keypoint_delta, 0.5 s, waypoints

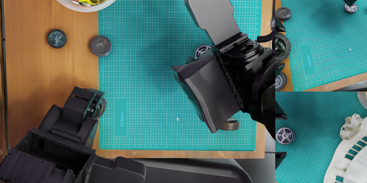R 139 663 -13, -8 99 15, 87 0 50, 58. L -66 666 -108, 25 93 27, -25 33 -91, 58. Camera 712, 2 99 -12, 100 -2 0

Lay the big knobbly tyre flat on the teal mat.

R500500500504500502496500498 L505514505574471493536492476
